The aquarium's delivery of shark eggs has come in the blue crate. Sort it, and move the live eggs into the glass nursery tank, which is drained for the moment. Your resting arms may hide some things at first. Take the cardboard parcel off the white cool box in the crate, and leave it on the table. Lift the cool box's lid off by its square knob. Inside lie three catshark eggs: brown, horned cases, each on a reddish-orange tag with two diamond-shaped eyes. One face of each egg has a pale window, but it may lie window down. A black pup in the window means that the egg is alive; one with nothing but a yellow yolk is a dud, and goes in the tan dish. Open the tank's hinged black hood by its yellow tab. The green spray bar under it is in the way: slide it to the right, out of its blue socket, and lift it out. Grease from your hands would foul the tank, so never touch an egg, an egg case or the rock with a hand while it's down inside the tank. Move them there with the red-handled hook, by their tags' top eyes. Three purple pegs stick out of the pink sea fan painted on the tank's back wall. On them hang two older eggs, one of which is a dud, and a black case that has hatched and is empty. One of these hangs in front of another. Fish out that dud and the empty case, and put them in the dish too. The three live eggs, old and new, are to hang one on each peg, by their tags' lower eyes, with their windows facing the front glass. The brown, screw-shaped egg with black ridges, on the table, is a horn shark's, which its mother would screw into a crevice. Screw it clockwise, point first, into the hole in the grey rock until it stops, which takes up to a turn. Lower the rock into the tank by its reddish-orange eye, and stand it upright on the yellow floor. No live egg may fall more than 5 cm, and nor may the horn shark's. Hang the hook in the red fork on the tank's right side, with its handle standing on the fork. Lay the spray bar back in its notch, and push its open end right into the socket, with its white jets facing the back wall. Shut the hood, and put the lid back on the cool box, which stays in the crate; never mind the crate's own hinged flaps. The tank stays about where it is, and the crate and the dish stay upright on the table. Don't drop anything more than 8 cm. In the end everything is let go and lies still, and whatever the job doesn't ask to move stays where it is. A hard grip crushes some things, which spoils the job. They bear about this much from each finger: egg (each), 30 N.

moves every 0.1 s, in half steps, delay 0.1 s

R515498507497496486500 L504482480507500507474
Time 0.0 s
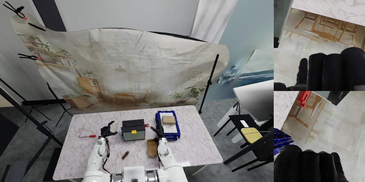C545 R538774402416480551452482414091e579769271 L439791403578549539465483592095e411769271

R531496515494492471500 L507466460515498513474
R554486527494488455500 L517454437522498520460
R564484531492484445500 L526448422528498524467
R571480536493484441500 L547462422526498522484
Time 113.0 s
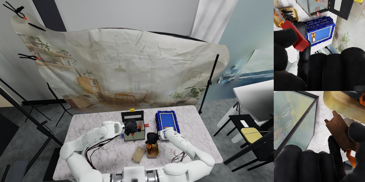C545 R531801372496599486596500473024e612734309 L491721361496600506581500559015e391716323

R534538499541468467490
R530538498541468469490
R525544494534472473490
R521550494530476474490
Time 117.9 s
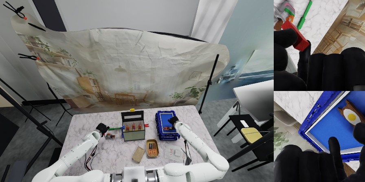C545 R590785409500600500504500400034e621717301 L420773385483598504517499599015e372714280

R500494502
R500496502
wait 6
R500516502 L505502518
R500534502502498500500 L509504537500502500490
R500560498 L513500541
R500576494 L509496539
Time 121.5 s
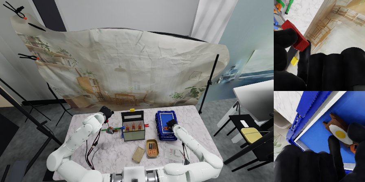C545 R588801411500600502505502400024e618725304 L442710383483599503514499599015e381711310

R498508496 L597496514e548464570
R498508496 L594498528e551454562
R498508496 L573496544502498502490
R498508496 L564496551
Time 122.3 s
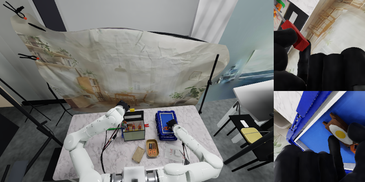C545 R588801411500600502505502400024e618725304 L472709397484599503512499599015e401701333

R498508496 L549504510500498502490
R498508496 L552508504
R498508496 L532504501e521478510
R498508496 L510500499e502480498
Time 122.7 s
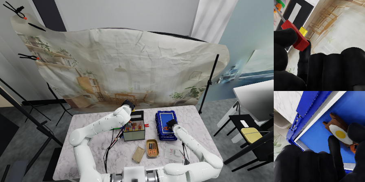C545 R588801411500600502505502400024e618725304 L482711398483599503511499599015e408698337

R498508496 L496494502
R498508496 L496496502
R498508496 L496498502
R498508496 L498496502
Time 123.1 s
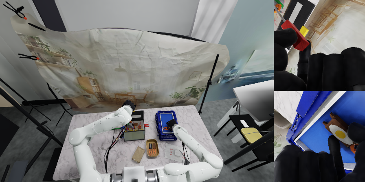C545 R588801411500600502505502400024e618725304 L483711398483598503511499599015e408696337

R498508496
R498508496
R498508496
R498508496
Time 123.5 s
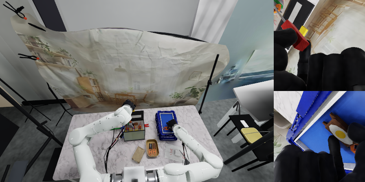C545 R588801411500600502505502400024e618725304 L482710399483598503510499599015e408695337

R498508496
R498508496
R498508496
R498508496
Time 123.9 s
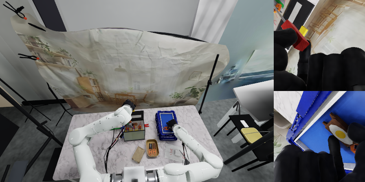C545 R588801411500600502505502400024e618725304 L482710399483598503510499599015e408695337

R498508496
R498508496
R498508496
R498508496
R498478496 L500522498500496500490
R500450498 L500542498500492500490
R485420493502488500490 L500570494498490500490
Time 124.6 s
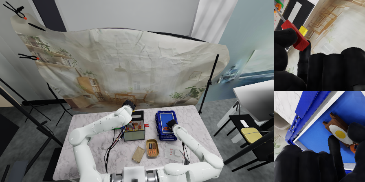C545 R588800409500600500505500400024e619723303 L483712399483599503508498600015e408696337

R467404489504478502490 L502582494498488500490e496510500
R435424465504460502490 L501588490498486502490e500502500
R414442447506448500490 L499582490500484504490
R409468436504450500490 L501578488500482502490
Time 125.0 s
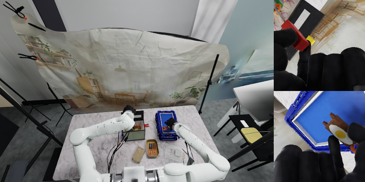C545 R579785404499600501526501404024e622715299 L483727398483599502498498600015e409699337

R409482434502456500490 L507580485498482500490
R407492430500456502490 L507580487498488502490
R403494430502456502490 L505580492498492502490e511506507
R407500430502458500490 L502578496498494500490e510508505
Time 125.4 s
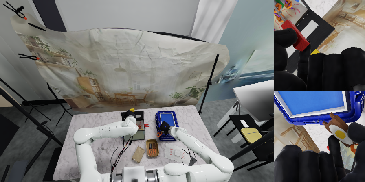C545 R560781390498600502557503418024e623711296 L484742396483599500487498599015e411702339

R405504430500458502490 L498572500500494502490
R418524443500460502490 L500574502500494502490
R430542452502460502490 L502580502
R456570468500462502490 L499560508
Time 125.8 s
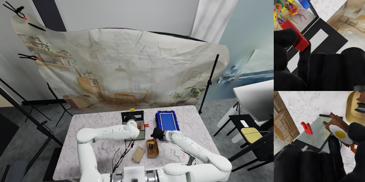C545 R543785377498600503579504438024e622714298 L484756397483599499483498599015e413705340

R475592482500464502490 L497538512498498500490
R492608495500470500490 L499524514
R496614498498470500490e464582525 L501522512e504530498
R500608500498484500490e464572517 L502524506e502532498
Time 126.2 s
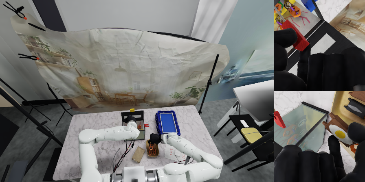C545 R537804373497600503593504462024e618726303 L483763399483598499482498598015e414709340

R503594506 L502526498
R504570504 L502522494496500500490
R502554500 L503520492492500499490
R502526502500502502517 L503514490488500499490
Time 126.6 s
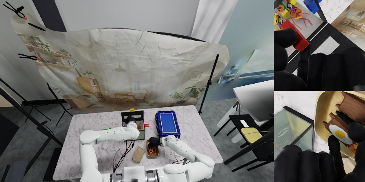C545 R537821373496600503594504466024e612737306 L483767399483598497482500598015e415714340

R502508502500502502517 L503506490486500497490
R500500502500500500512 L502502494490500497490e500512498
hold
hold
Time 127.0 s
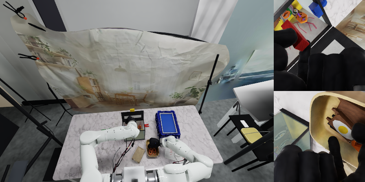C545 R537824373496600502594505466031e611739306 L484769398484598490483507598015e415715340

R500498504
R500498504
R500498504
hold
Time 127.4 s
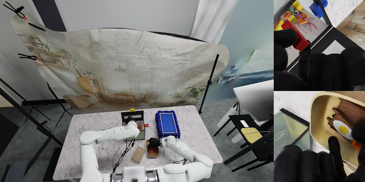C545 R537824373496600502594505466031e611738306 L484769398484598490482508598015e415715340

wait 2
R502472500 L500474496504502500490
R502446500 L500448494506504500490
R508420503 L500426496510514501490
R514408501 L498418496510520501490
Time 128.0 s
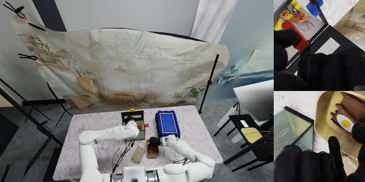C545 R538817373496600501594504465031e613735305 L483763397483598492485505599015e413713339

R548438496506498498527 L510412501510526499490
R579470490510498497527 L523406508510532499490
R604498480507498493522 L549408514506530498490
R606504479507496493512 L571410518504528498490
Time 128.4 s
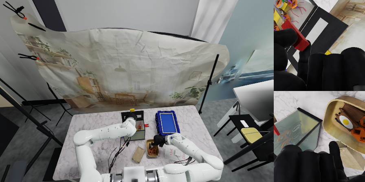C545 R549806372497600506594505467059e619724301 L486746397482598501504500600015e410707338

R612508481507498493506 L589418519504528498490
R612510479506500495500 L593428520502526498490
R614510479506500495500 L603456520500528500490
R614510479507498493500 L610480525502528500490
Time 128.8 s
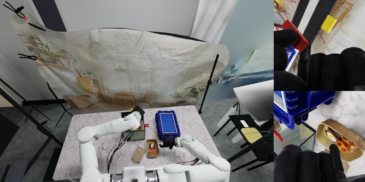C545 R570806369500599513595504469067e623714296 L503732401483598505524499597015e419702342

R614510479507498493500 L612504529500520500490
R614508479507498493500 L612512533498514500490
R596510482505500492500 L592542532502508502490
R577508486504500494500 L574568530504502504490
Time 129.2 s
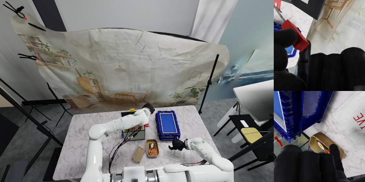C545 R592807366504598519596502472067e623710294 L525732408484598509537498593015e436702346

R549516488 L550584522503500508490
R533524491 L537580517503500508490
R510518495 L523562512502500506490e536534497
R504506496 L517546509502500504490e528530496
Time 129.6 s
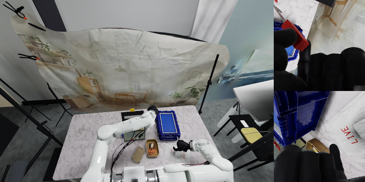C545 R601810364505598520596501472067e623710294 L534746413479597512537496593015e447707346

L514524501
L508508497
L504502498
L504502498
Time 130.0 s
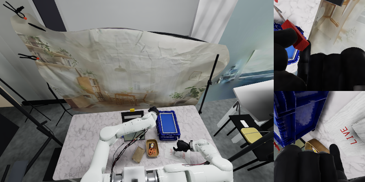C545 R601811364505598520596501472067e623711294 L535750414478597512537496593015e450710346

L504500498
L504500498
L504500498
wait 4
R500520496 L498526502
R498542494 L498552504
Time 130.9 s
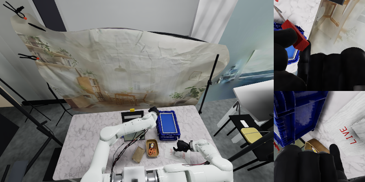C545 R601811364506598520596500472067e623712294 L536751414479597513537496593015e450711346

R495564490 L492586503
R497574490 L490602503
R499562490 L490612503
R498546494 L488614505
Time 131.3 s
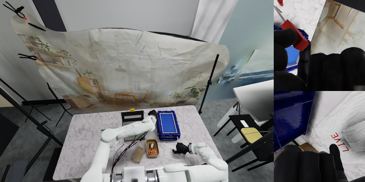C545 R601823362505598520596501472067e622719296 L535766415479597514538495593015e450718345

R497526490500500500482 L486588501
R492516479500500500482 L484562497
R493508483500500500467 L478530498
R495502494500500500476 L468514499
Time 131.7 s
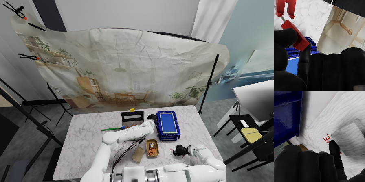C545 R601828360506598520596500472050e621723296 L533781415479597513538496592015e450725343

R498500500500500500482 L468504499
R498500500500500500482 L472504498e470512498
R498500500500500500482 L480508500e480514496
L488516499
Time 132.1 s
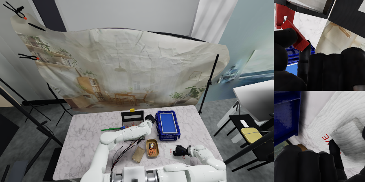C545 R600828359506598520596500472049e621723296 L528783415478597513538496593015e445726343

L494510500498498498517
L494506502498498500517
L496502502500500500512
hold
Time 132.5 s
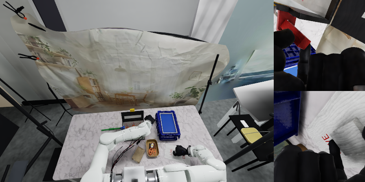C545 R600828359506598520596500472049e621723296 L527784415479597513537496593022e445728342

hold
L496502502
hold
hold
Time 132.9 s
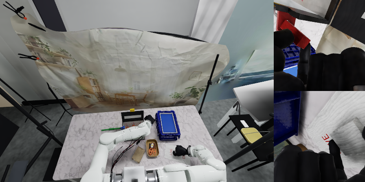C545 R600828359506598520596500472049e621723296 L527784415479597513537496593023e444728342

hold
hold
hold
hold
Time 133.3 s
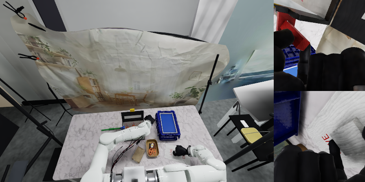C545 R600828359506598520596500472049e621723296 L527784415479597513537496593023e444728342

hold
hold
hold
hold
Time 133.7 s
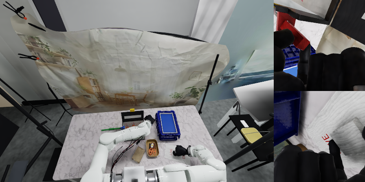C545 R600828359506598520596500472049e621722296 L527784415479597513537496593023e444728342

hold
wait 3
R500476500 L506476498
R500452500 L514450497
R500422498 L512434495500498498500
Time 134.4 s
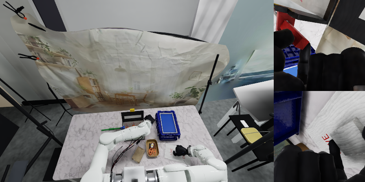C545 R600825359506598520596500471049e622719295 L527782415478597512537497593023e444727343

R494404496 L507436491
R493392485502512500490 L466442479501496492505
R488392475500524502490 L422446470499490486505
R485398461498526502490 L400454466497486486507
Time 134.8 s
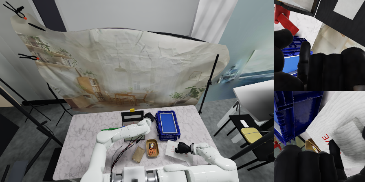C545 R601805358508598521593500464049e623700290 L523770412482598511534496594025e438723343

R483400460498526500490 L403454464497488486505
R484410471498526500490 L402460468497488484505e394508465
R483420485500528502490 L398464474497488484500e399512456
R481440506500534502490e469434481 L391478481497486484500
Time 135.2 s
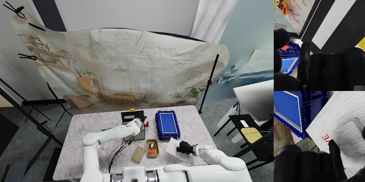C545 R599786351512598517584500445049e619676284 L503762406491599508525494597031e416722338

R480454524502538500490e475452486 L387482489497486484500
R474476546502538500490 L384490496497486484500
R473488564500540502490 L383494502497484484500
R471494582502538502490 L383502504495484486500
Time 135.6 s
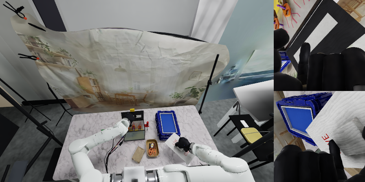C545 R597779358517598512563499423049e615669282 L480759405503600506515494599032e397724326

R470494594504538502490 L385504509497486486500
R469498612504538502490 L386514515497486484500e450512430
R468500626504538502490 L386526517497484484500e459512432
R472498624504532502490 L400546520495484488500
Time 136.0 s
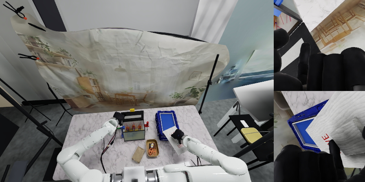C545 R593780376520598506537498407049e620681285 L458760407514599505505494600032e385724313

R479498615504524502490 L412560521497488490500
R485500615506522500490 L430574520497492492500
R486500621506524502490 L434586521495492494500
R484502625504524504490 L442596523497492494500
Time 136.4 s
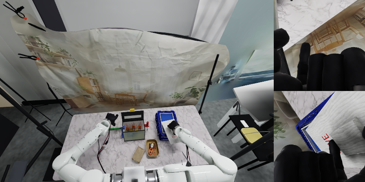C545 R589783398521598502519498402049e622708295 L442772412521598505497495600032e382727305

R486500627504524502490 L446606524497492494500
R487500605504522502490e438600575 L450610520495494492500
R491502584504518502490e445568562 L450608522495494492500
R496512552504512502490 L448608524495492494500
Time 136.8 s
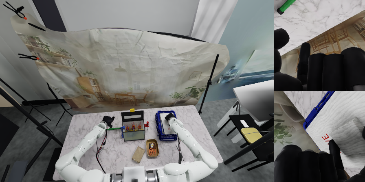C545 R586785420521598500504499400049e613732309 L430791417526597505493497600032e384733305

R499516532 L452606522497492494500e537548517
R499514514 L460590519497494494500e537544515
R498504506 L469574513497494494500
R498496504 L481552512498496496500
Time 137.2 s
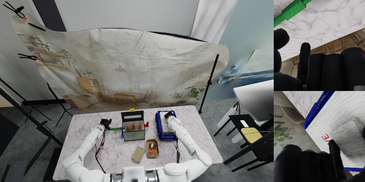C545 R586788425521598500501500400049e609737313 L421810422530595504488499599032e390740308

R498496504 L491546507
R500496504 L500526504
R500496504 L504512498
R498498504 L506502500
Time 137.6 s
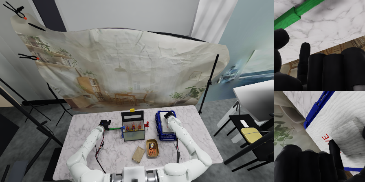C545 R586788425521598500501500400049e609737313 L418817423531595504487500599032e394743311

R498498502 L506500500
L506500500
L506500500
L506500500
L504500500
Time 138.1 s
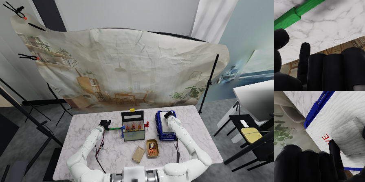C545 R585788425520598500501500400049e608737314 L418817423531595504487500599032e394743311

hold
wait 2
R500516500 L500518498
R500534500 L498534498
R500540496 L498554494
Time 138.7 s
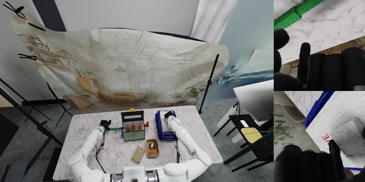C545 R585788426520598501501501400049e608738314 L419818423531595505487499599032e396744311

R498536494 L498564494
R508518497498500500520 L506556495
R518508497498500500520 L512540497
R516504497498500500510 L516526501500502500484
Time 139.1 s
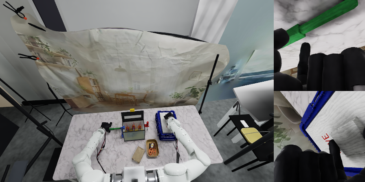C545 R586793426520598501501501400054e608739314 L420828423531595505487499599032e401748314

R510504497 L516520501500502500484
R502480498 L508512501500500500474
R502456498 L502504500500500500483
R510428499 L496502500500500500489
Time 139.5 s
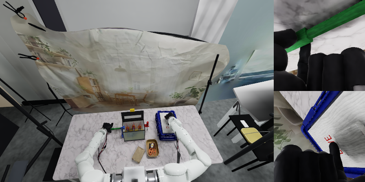C545 R587791425520598500500500400060e609737313 L423831423531595504488499599016e404749316

R518420497 L496502500500498502489
R549438494 L496502500500498502489
R573458488
R582480485
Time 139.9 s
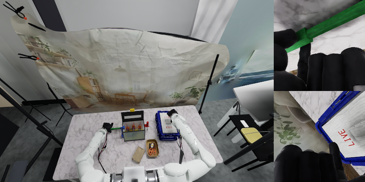C545 R594777425519598501501501400060e613732311 L422831423531595505488499599016e405749316

R573490486
R553496486
R543496489
R523502494
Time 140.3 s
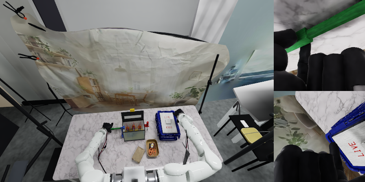C545 R606774423520598501501501400060e617726307 L422831423531595505488499599016e405749316

R510504495
R502506496
R502506496
R502504498
R502504498
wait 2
L500470498
L500442498
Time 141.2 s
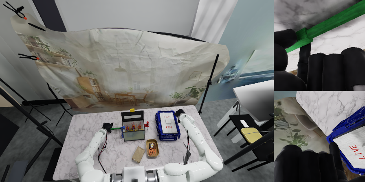C545 R608774422520598500501500400060e617725306 L422831423530595504487500599016e403749315

L501406490502502496490
L502386476502502494490
L497380462504504494490
L498384454504504494490
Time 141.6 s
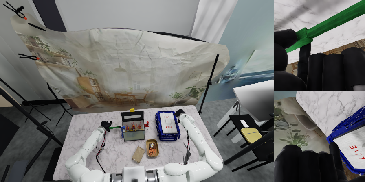C545 R608774422520598500501500400060e617725306 L421814418532595503488501599016e391742307

L496388452502502494490
L498386452502504494490
L496386452504504494490
L496386452504502494490
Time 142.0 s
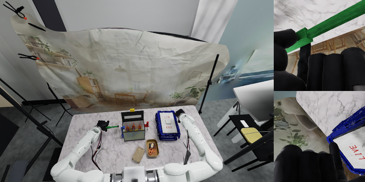C545 R608774422520598500501500400060e617725306 L420793408535593503489501599016e379731295

L506396456
L517404461502502496490
L544424476504504496490e492482479
L563440487e500502496
